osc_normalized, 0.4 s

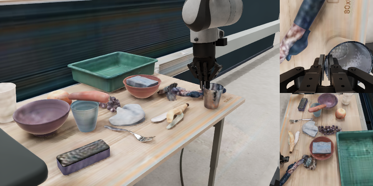R 366 -211 75, -13 1 -99, -99 9 13, 5. Camera 23 597 409, 57 -72 -40, -79 -62 0

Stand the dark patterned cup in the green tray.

[0.002, -0.002, 0.001, 0.005, -0.006, 0.006, 1.00]
